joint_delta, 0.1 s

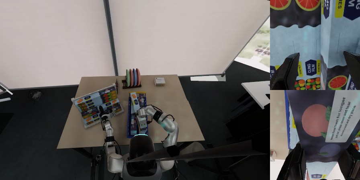R joints -139 -40 106 19 7 -46 58, 309 -6 207, 35 6 -94, -20 98 -1, 37. L joints -36 20 12 8 85 18 -26, 419 304 119, 88 43 -18, -17 -7 -98, 61. Camera -87 48 1020, 62 -3 -79, -3 -100 2

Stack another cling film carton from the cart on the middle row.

R497509483497477474478489 L526491498462506504500501
